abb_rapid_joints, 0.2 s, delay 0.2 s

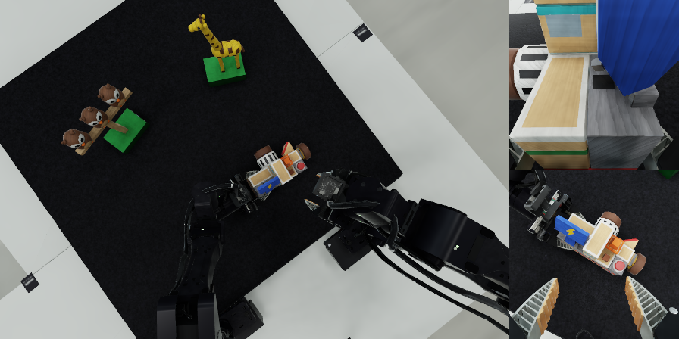R joints 29 51 58 -61 -1 0, 205 -156 251, 50 30 -81, 48 -88 -3, 60. L joints -29 117 49 28 56 36, 286 -63 58, -6 -93 -37, -100 6 0, 63. Camera 294 -49 833, 5 -3 -100, -57 -82 0
T_ROB_R: MoveAbsJ [29.0,51.0,57.7,-60.8,-1.5,0.1], vmax, fine, tool0;
T_ROB_R: g_MoveTo 59.9;
T_ROB_L: MoveAbsJ [-29.5,117.0,48.8,27.8,55.9,35.8], vmax, fine, tool0;
T_ROB_L: g_MoveTo 62.5;

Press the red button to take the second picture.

T_ROB_R: MoveAbsJ [28.8,50.9,57.7,-60.4,-1.6,0.0], vmax, fine, tool0;
T_ROB_R: g_MoveTo 60.2;
T_ROB_L: MoveAbsJ [-30.4,121.5,46.4,39.4,64.2,34.5], vmax, fine, tool0;
T_ROB_L: g_MoveTo 41.2;
